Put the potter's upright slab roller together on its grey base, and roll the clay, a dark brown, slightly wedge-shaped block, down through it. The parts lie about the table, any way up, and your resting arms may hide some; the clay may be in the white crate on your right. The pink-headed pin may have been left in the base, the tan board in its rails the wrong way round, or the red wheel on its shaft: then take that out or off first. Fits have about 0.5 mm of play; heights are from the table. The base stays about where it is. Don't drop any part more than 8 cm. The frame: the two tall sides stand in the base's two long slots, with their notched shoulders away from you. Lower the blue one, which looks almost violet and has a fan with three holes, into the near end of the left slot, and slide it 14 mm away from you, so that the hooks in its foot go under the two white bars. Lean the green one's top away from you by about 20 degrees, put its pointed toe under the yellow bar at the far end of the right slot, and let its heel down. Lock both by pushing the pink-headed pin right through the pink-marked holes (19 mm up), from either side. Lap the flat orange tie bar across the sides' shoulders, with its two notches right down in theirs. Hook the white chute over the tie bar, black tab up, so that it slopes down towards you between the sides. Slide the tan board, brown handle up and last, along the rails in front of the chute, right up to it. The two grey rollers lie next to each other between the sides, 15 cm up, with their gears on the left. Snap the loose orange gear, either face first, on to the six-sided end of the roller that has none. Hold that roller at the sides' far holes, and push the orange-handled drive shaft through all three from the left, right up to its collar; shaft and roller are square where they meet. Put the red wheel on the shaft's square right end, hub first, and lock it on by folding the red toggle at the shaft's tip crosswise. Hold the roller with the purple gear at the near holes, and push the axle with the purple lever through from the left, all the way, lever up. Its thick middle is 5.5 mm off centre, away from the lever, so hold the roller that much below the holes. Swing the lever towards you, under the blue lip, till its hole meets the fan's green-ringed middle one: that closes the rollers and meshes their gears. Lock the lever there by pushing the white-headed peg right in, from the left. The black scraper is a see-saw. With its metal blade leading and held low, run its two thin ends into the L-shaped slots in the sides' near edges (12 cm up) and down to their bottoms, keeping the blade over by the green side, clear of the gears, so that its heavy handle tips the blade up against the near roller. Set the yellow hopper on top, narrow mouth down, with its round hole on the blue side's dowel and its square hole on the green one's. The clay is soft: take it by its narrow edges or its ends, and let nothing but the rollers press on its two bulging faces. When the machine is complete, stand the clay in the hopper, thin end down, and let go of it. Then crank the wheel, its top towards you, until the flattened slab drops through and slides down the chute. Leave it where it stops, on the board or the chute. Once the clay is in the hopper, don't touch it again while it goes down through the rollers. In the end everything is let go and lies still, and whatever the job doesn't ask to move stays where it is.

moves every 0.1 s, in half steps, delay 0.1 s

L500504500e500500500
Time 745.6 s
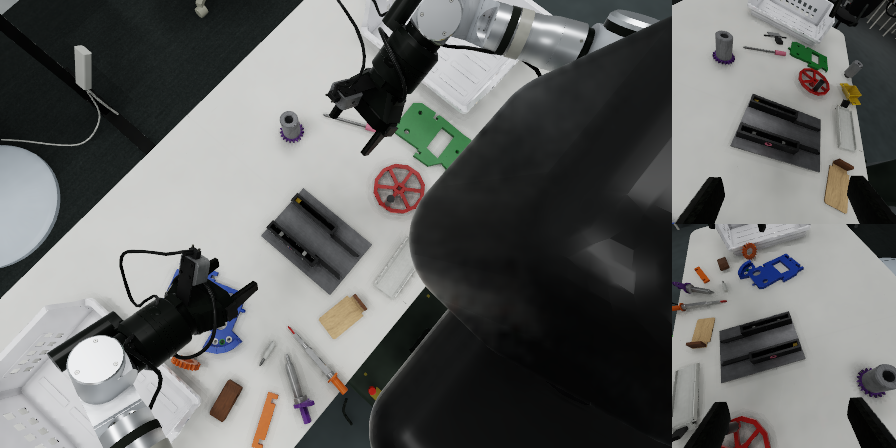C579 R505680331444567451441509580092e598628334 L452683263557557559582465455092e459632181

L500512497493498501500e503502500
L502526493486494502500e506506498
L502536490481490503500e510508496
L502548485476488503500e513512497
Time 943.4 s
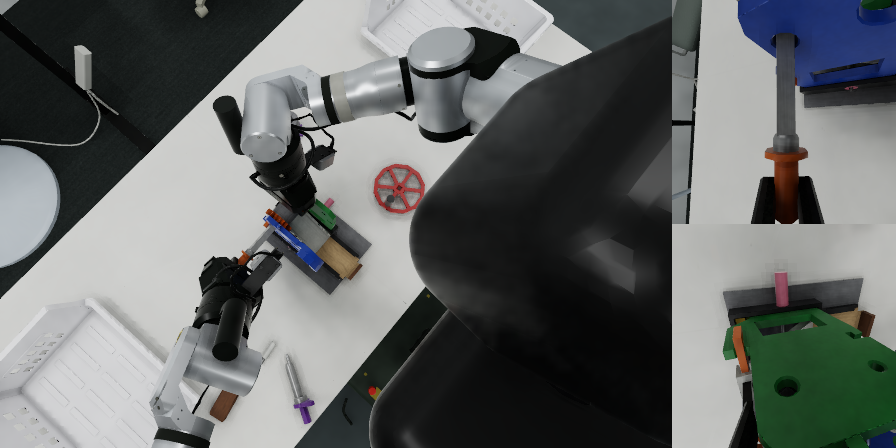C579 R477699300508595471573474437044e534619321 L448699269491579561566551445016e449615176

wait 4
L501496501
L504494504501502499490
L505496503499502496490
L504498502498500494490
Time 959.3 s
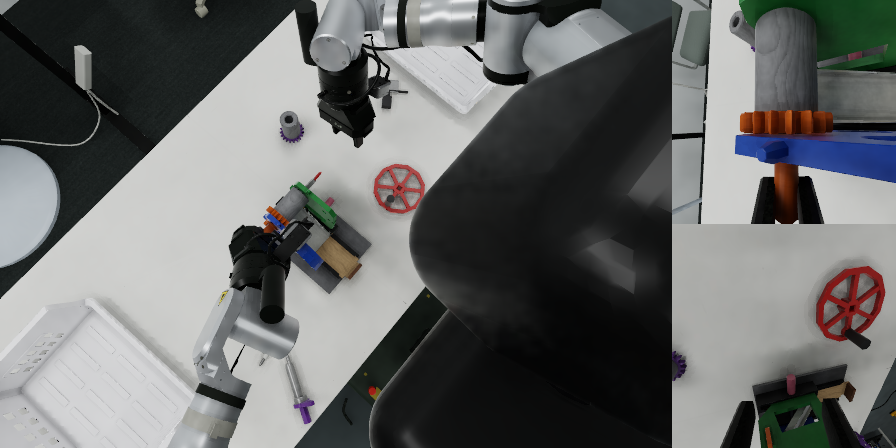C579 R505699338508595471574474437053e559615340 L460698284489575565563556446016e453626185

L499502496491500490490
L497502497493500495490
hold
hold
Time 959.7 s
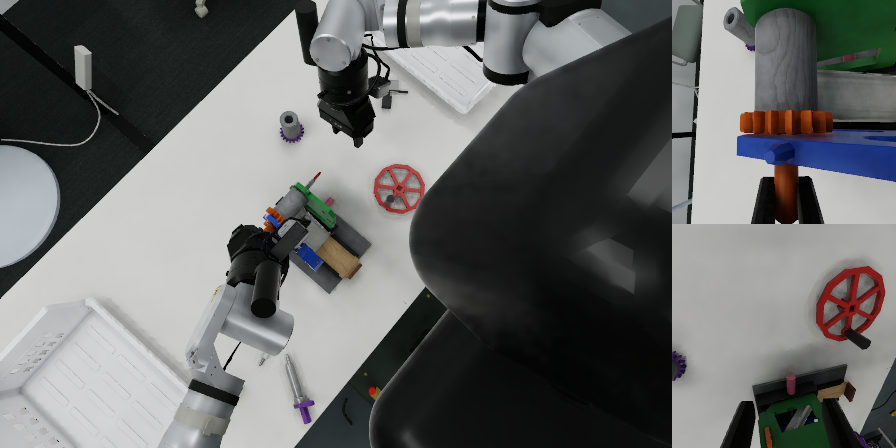C579 R505699338508595471574474437053e559615340 L460698284492578562566551444016e452625187

hold
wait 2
L501502501
L503502503
hold
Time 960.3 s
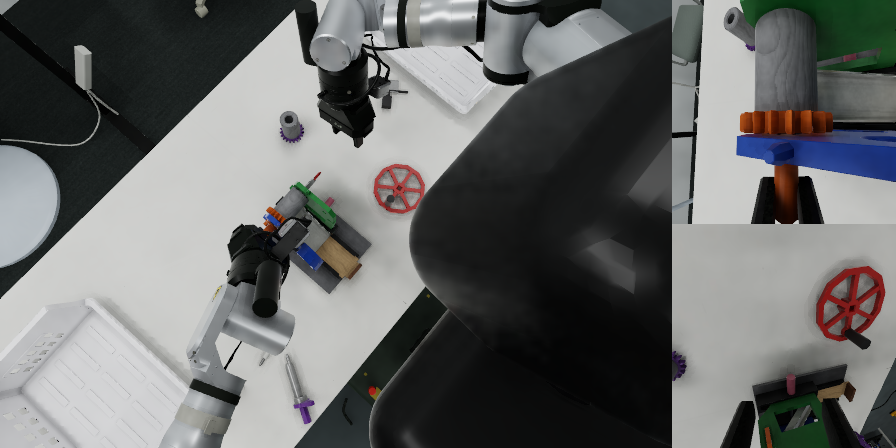C579 R505699338508595471574474437053e559615340 L461698284491578562566551445016e452625187

hold
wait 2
R507506502501496501500e504502502
R522520507504482504500e518504505
R549538513509464508500e538506509
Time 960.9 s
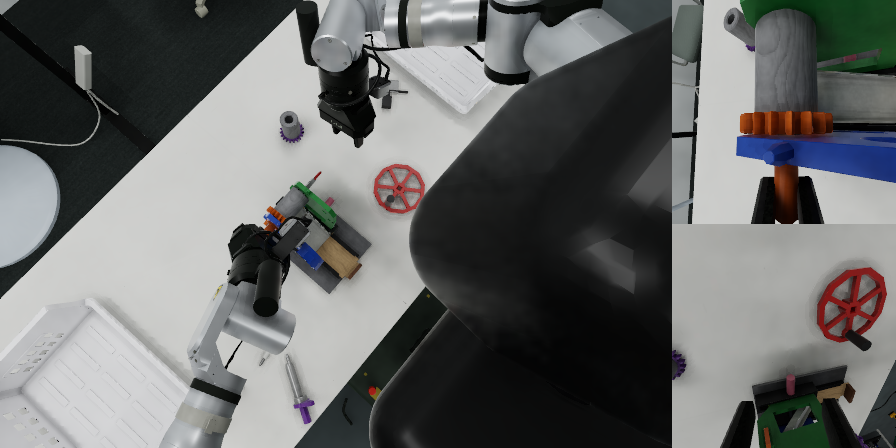C579 R506700338508596472576476440053e560616341 L461698284491578562566551445016e452625187

R571552514514450509500e556506515
R593560506512440511500e570504515
R607560494509432510500e577500514
R616556477504428510500e580496512
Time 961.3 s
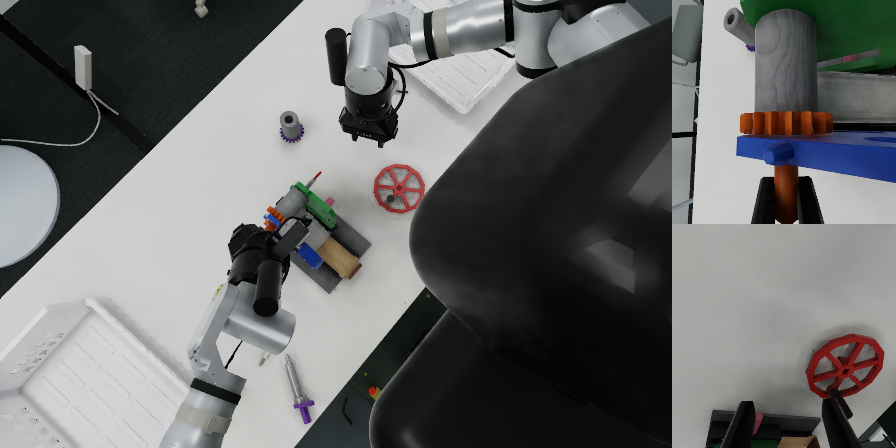C579 R520711339508598483596488474053e571616343 L461698284491578562566551445016e452625187

R616546461498428510500e579492507
R612534451495434510500e573488504
R597524446494444508500e562486504
R578514452491460505500e547488501
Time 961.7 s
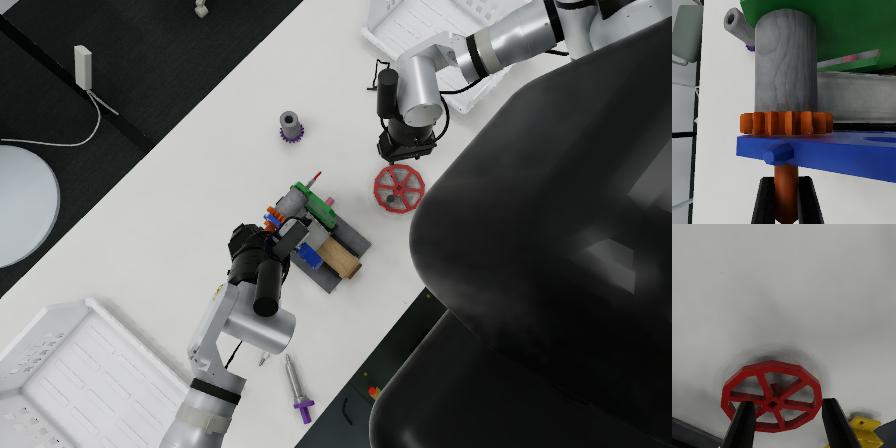C579 R541719331507599486597497525053e586615345 L461698284491578562566551445016e452625187

R547506469493476504500e530492500
R520502490499492501500e513496499
R504500499
hold
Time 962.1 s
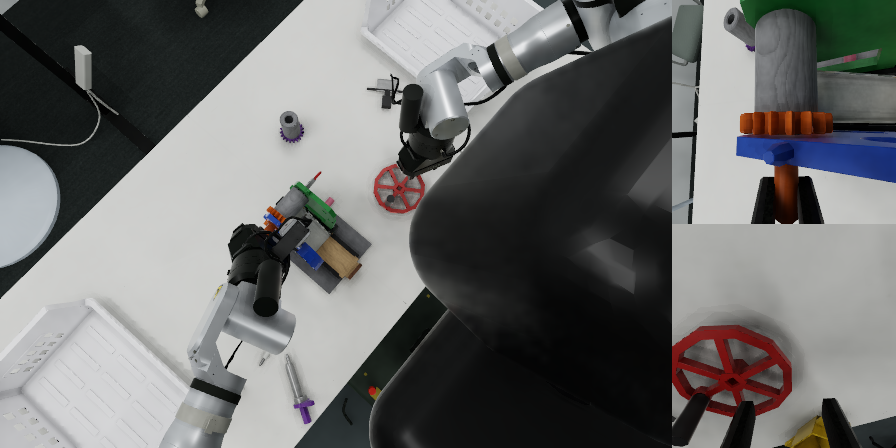C579 R549720326507598484592500539053e591613345 L461698284491578562566551445016e452625187

hold
hold
R501512499500500500476
R502524496500500500476
R503530495500500500487
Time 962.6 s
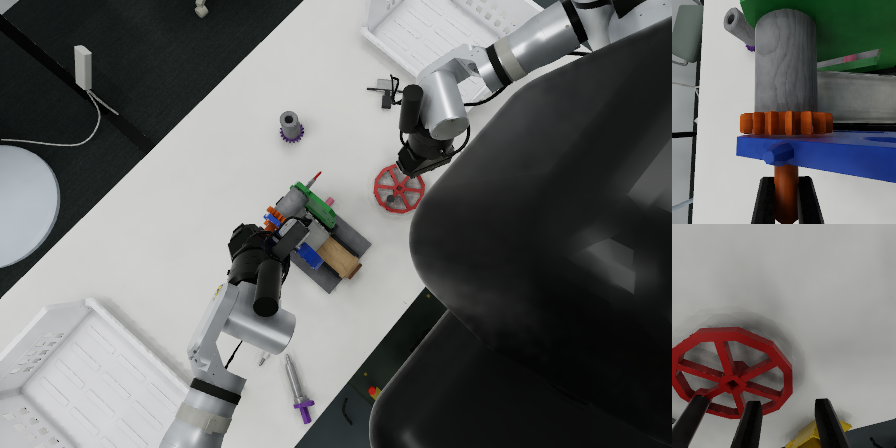C579 R549722326506598484592500539036e591614344 L461698284491578562566551445016e452625187

R502522496
R502522496
R502526496
R505530493
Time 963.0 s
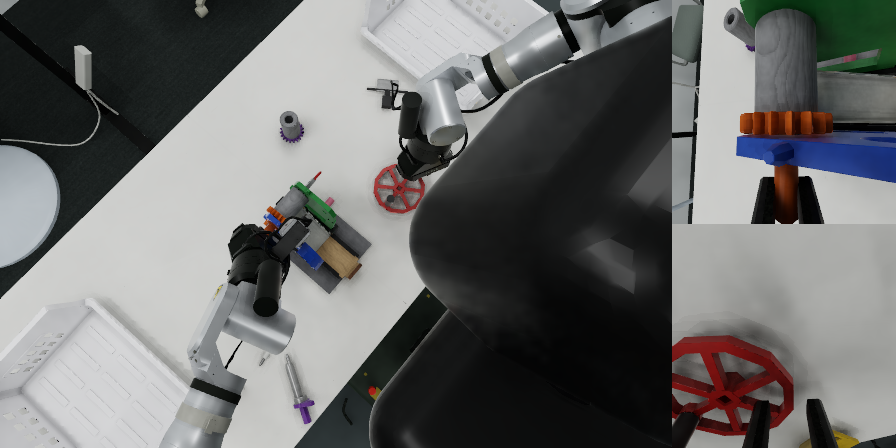C579 R549727325506599484592501539029e590617343 L461698284491578562566551445016e452625187

R503520495
R503520495
R502526496
R502518496500500500471
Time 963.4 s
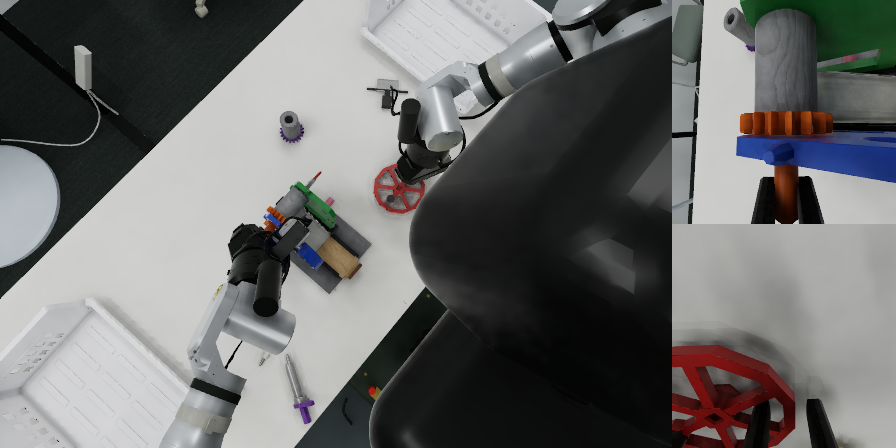C579 R550731324506599484592501539029e589620342 L461698284491578562566551445016e452625187

R500506497500500500471
R500502500500500500485
R500502500500500500492
R500502500500500500492
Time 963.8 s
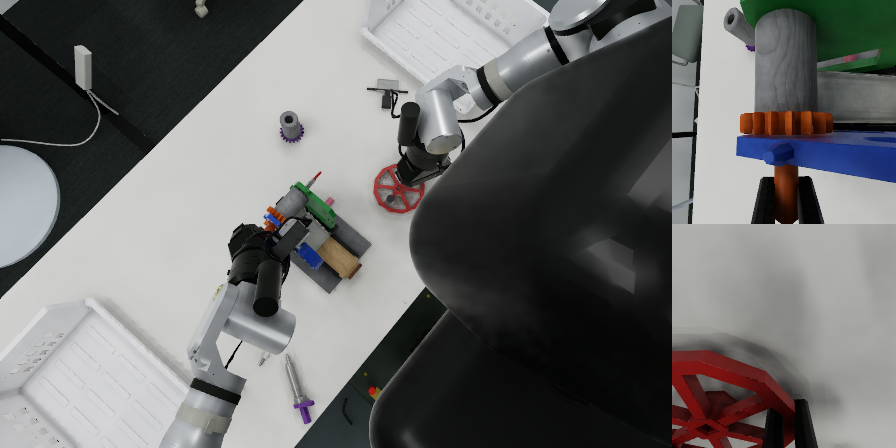C579 R550733324506599484592501539009e589621341 L461698284491578562566551445016e452625187

R500502500500500500492
R500480500
R500458500
R498418504
R495390507
R495428510
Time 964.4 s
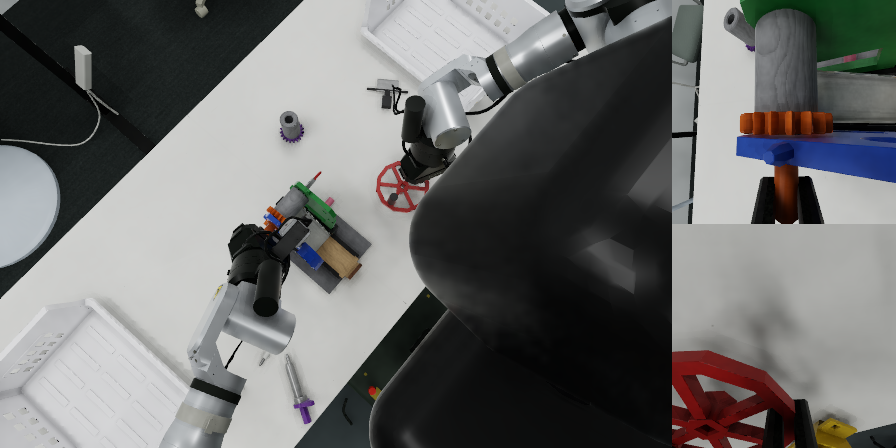C579 R551721322507598483592500539009e592615344 L461698284491578562566551445016e452625187

R495478510
hold
hold
hold
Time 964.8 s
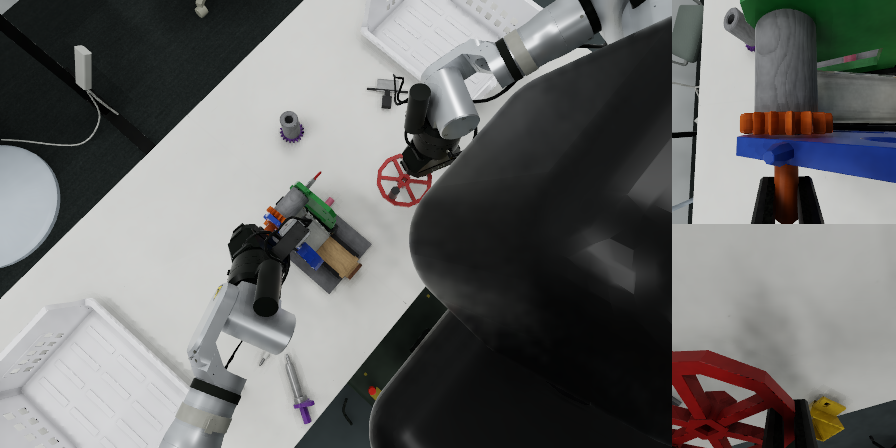C579 R550715324506599484592501539009e593610346 L461698284491578562566551445016e452625187

R493498501499504499492e497502500
R480500504497518497492e492510497
R458500510497536497492e486520494
R441500509493552495492e481530490
R428498503485568492492e474540486
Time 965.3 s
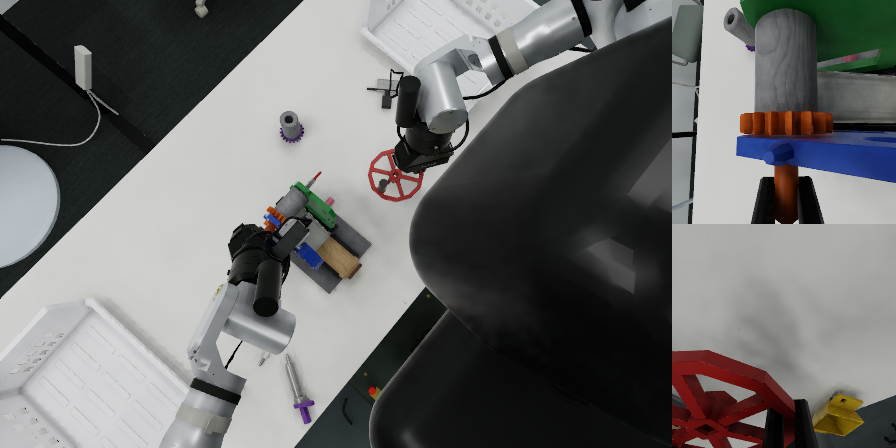C579 R545715325505598481598499521009e591613345 L461698284491578562566551445016e452625187

R415492498477582489492e471548480
R406484487467590487492e470552476
R402476477455598486492e469554471
R401466470444602483492e469554466
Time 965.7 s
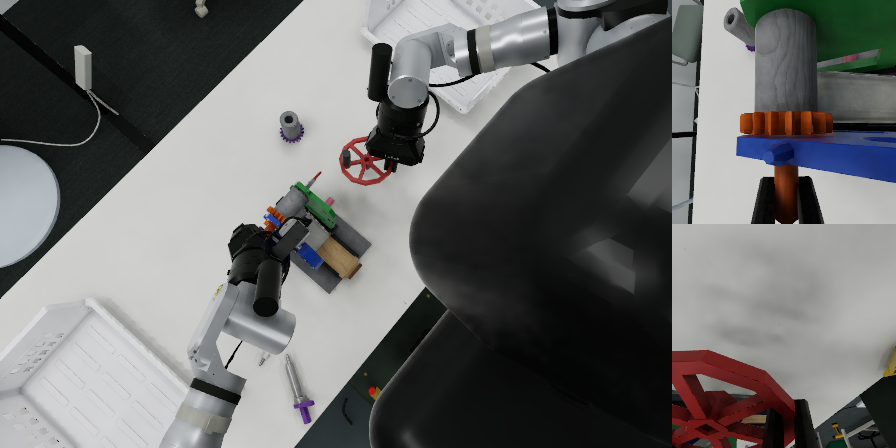C579 R527712324496592461591487461009e586622341 L461698284491578562566551445016e452625187

R403454469432602480492e470554463
R406444469420598480492e470554457
R416438475412590479492e473552454
R426436483407582483492e476546455
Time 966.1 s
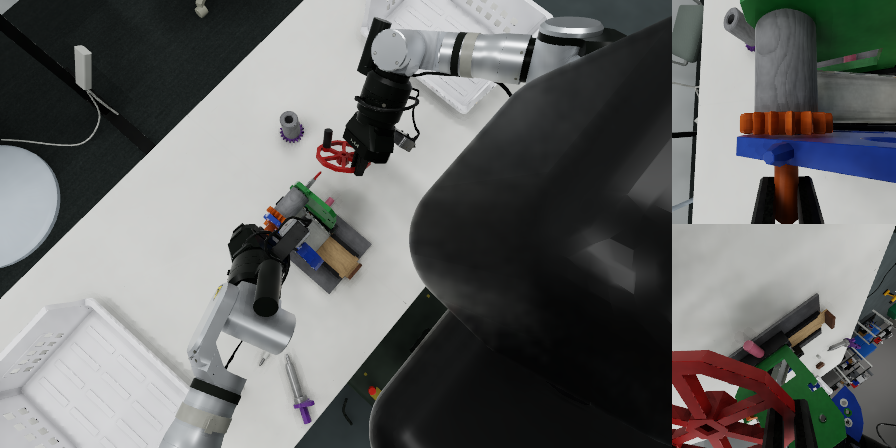C579 R507701319468565431540443428009e580632334 L461698284491578562566551445016e452625187

R439438495406572487492e480542456
R457446506411562491492e483536456
R469454514420552494492e488530462
R484466515432538496492e489524467
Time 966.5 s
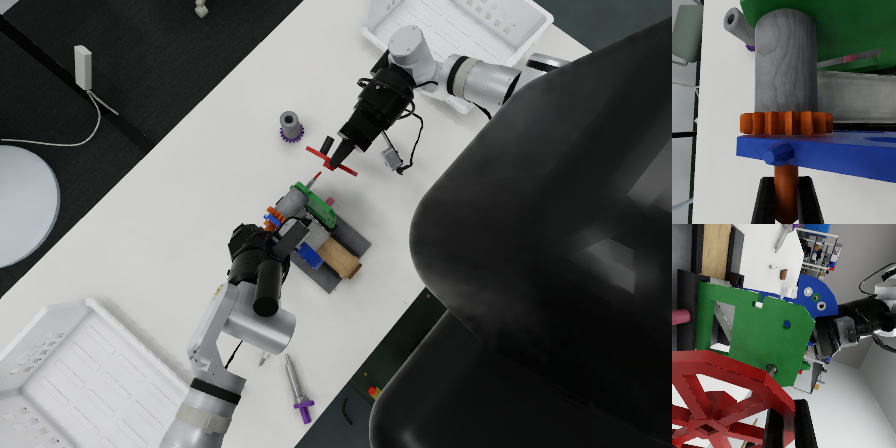C579 R495687319435520427505405469009e576640325 L461698284491578562566551445016e452625187

R494478514449526497492e489516475
R494486508470516500492e495510486
R500498503489508502492e499504493
hold
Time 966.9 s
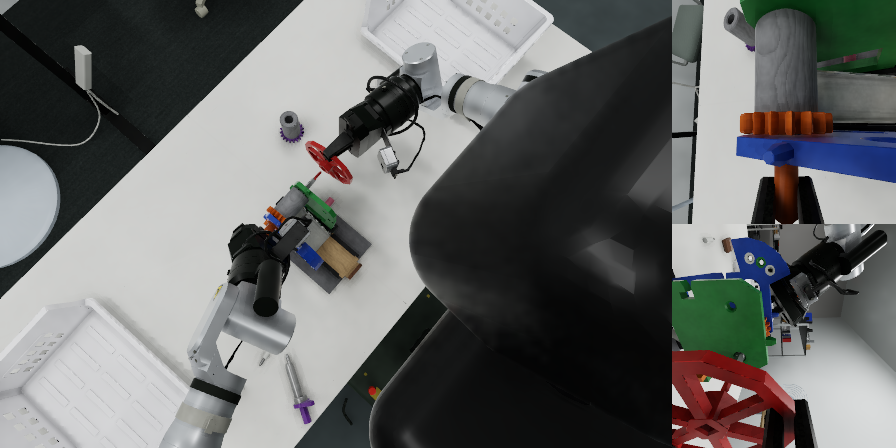C579 R493682321423500436501400499009e574643321 L461698284491578562566551445016e452625187

hold
hold
hold
R499500496
R498500494503498500492
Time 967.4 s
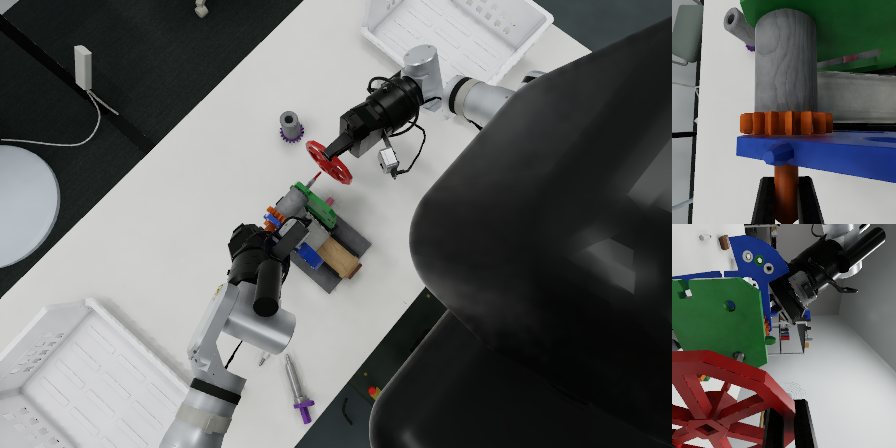C579 R493683321423499437501400500009e574643321 L461698284491578562566551445016e452625187

R496500493
R495500494504500502492
R495500494
R496500493
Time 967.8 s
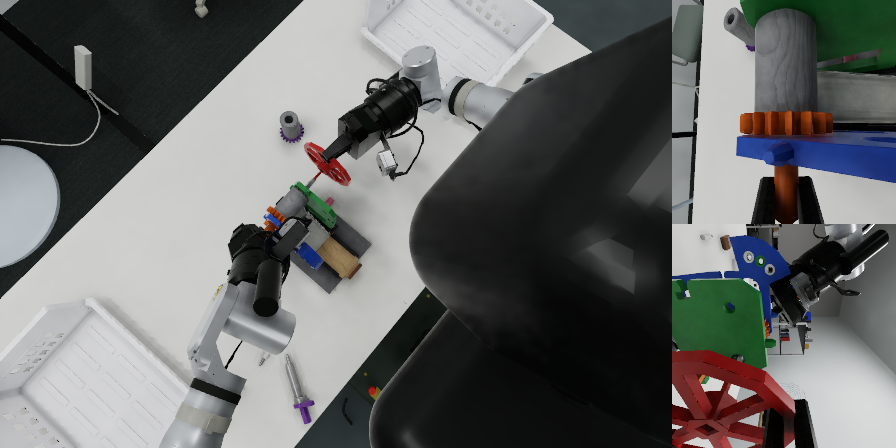C579 R493683320423500436502400498009e575644320 L461698284491578562566551445016e452625187

R496500493
R495500494
R495502494
R495500494
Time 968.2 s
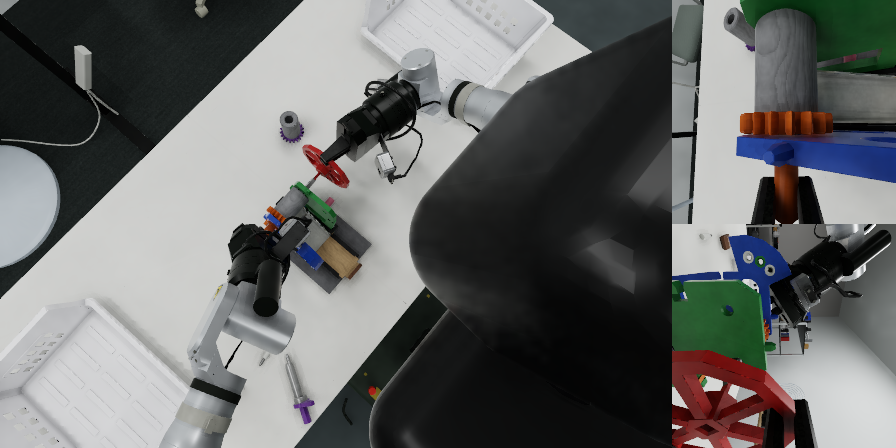C579 R492683319423500436502400498009e576644319 L461698284491578562566551445016e452625187

R495500494
R496500493
R495500491
R493500493
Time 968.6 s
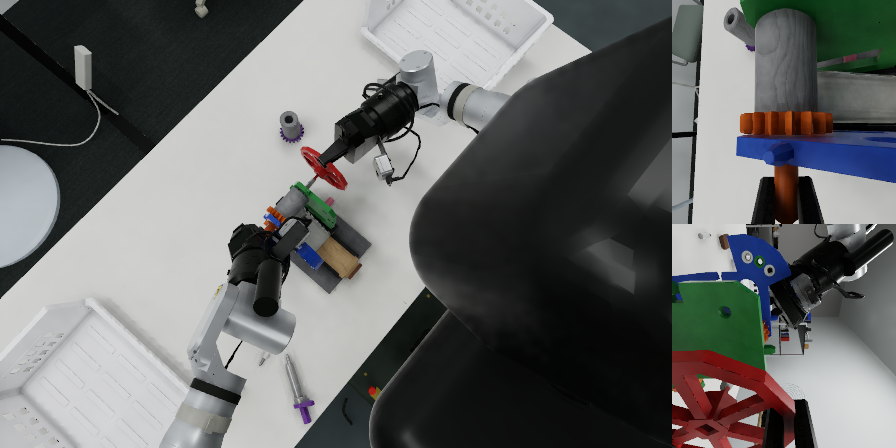C579 R491683318423500436502400498009e576645319 L461698284491578562566551445016e452625187

R495500494
R495500494
R495500494
R496502493
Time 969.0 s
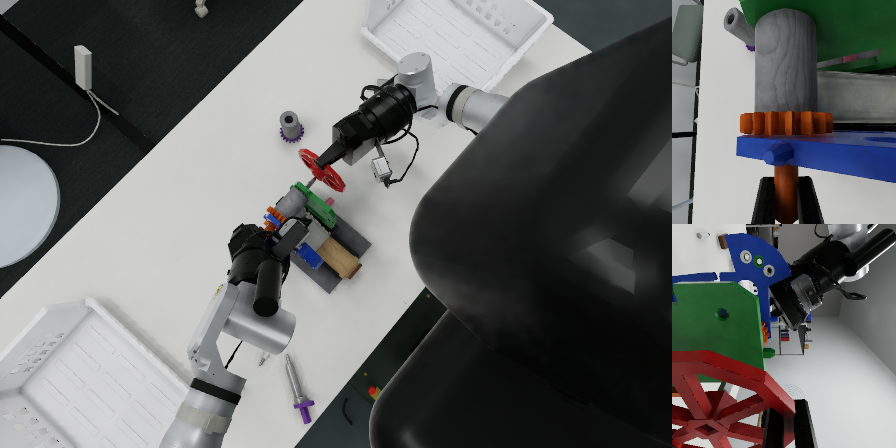C579 R490682317423500436502400498009e576645318 L461698284491578562566551445016e452625187

R495500491
R495500494
R495500494
R495500494
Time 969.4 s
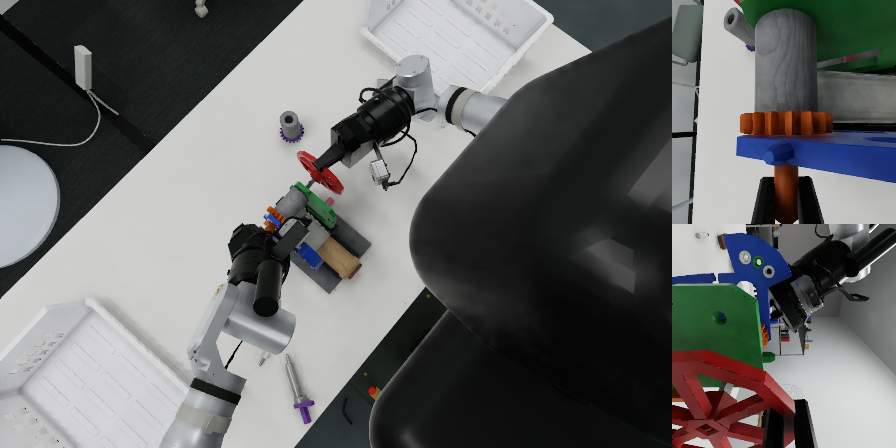C579 R489683315423500436502400498009e576645317 L461698284491578562566551445016e452625187

R493500493
R493500493
R496500493
R496500493
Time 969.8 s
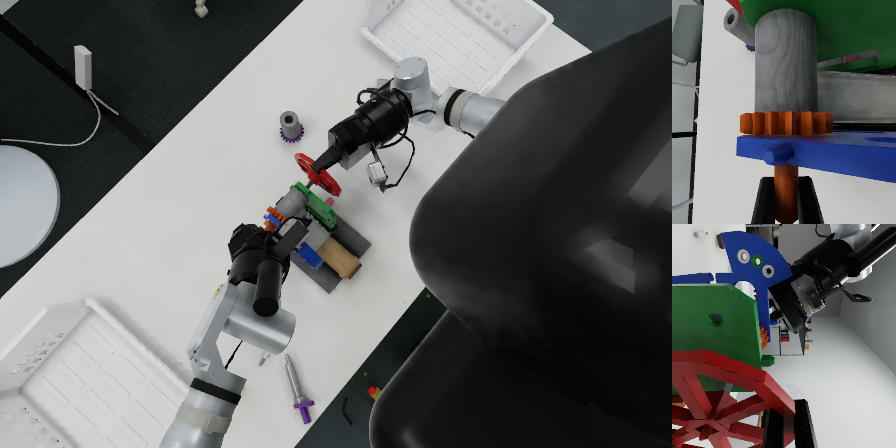C579 R488683314423500436502400498009e576646317 L461698284491578562566551445016e452625187

R496502493
R495502491
R495500491
R496500493
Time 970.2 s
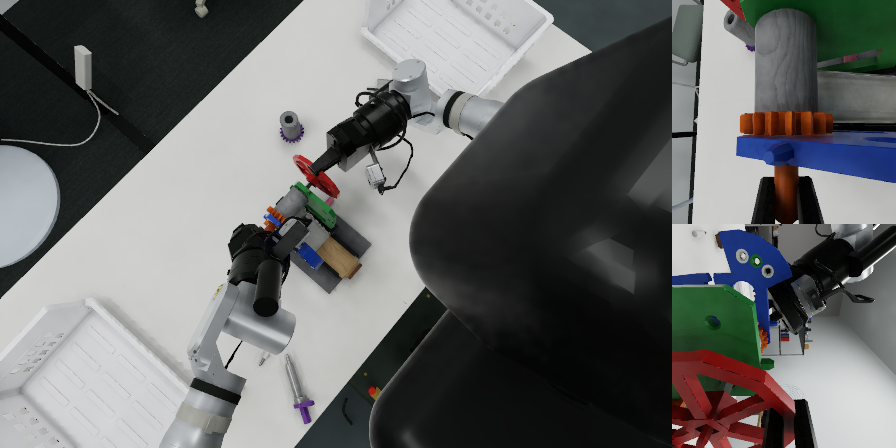C579 R487682313423500436502400498009e576646316 L461698284491578562566551445016e452625187

R496502493
R495502491
R495500491
R495500491
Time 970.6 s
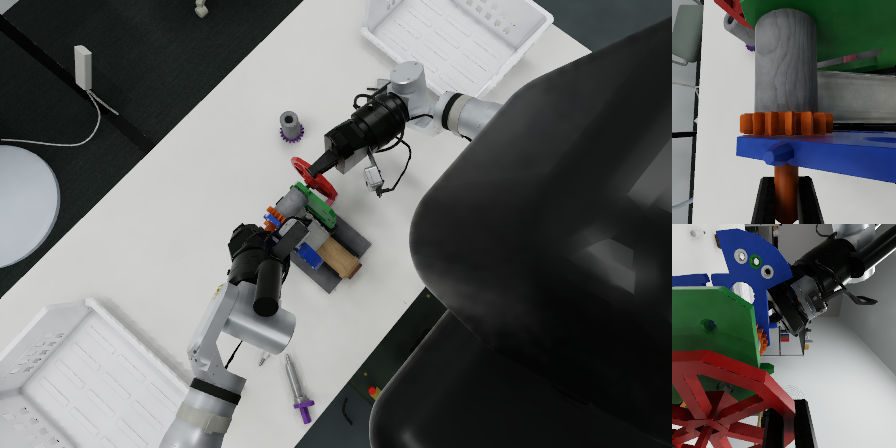C579 R486683312423500436502400498009e575646316 L461698284491578562566551445016e452625187

R496502493
R496502493
R495502491
R495500491
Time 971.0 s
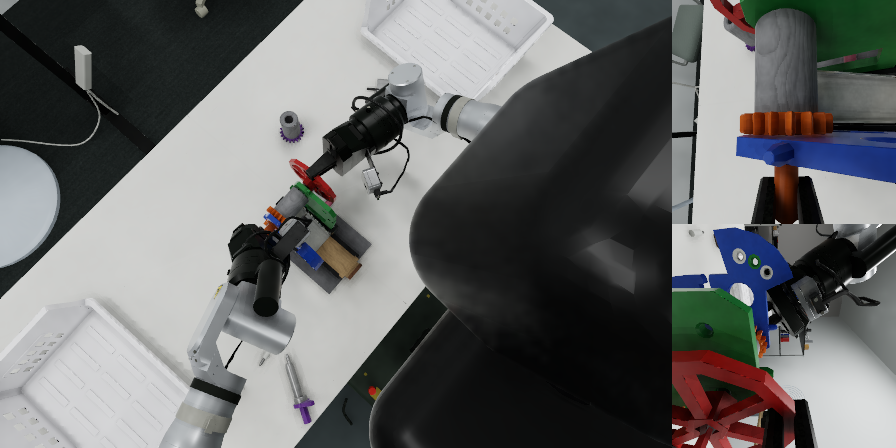C579 R485683311423500437502400498009e575647315 L461698284491578562566551445016e452625187

R495500491
R496502493
R498502494
hold
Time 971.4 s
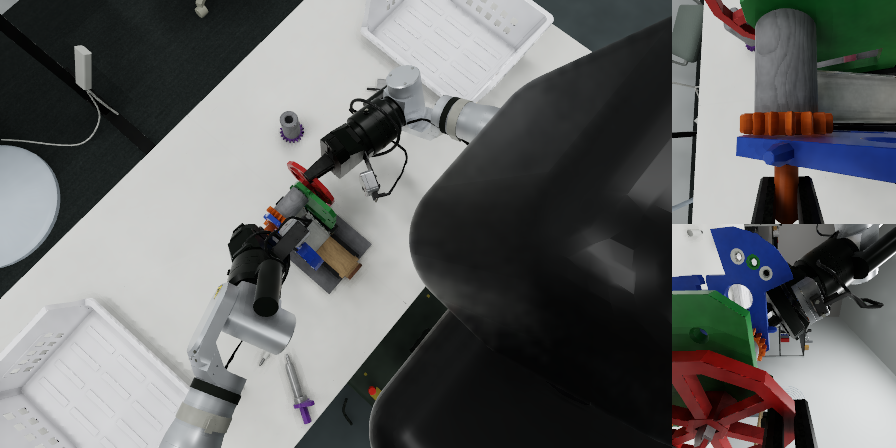C579 R484682310423499436502400498009e575647315 L461698284491578562566551445016e452625187

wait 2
R500502497501498501514
R501500499501498501509
R500500500500500500506
R498498504
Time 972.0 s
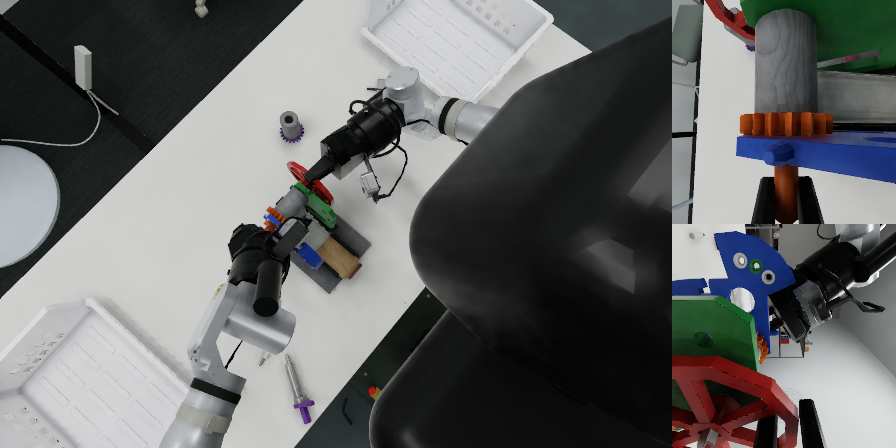C579 R484683309423500436503400498018e575647315 L461698284491578562566551445016e452625187

hold
hold
R508498509
R517498517
